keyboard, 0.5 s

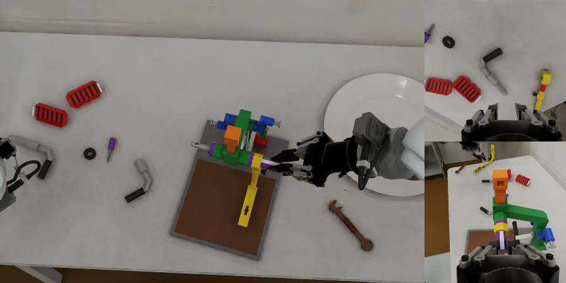R 111 854 348, -68 71 20, 29 1 96, 18. L -445 983 433, -20 81 55, -80 19 -57, 33. Camera 1092, 0 91 42, 100 0 0

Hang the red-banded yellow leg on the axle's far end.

R> x18 L> a49 f15 w7 j8 x1
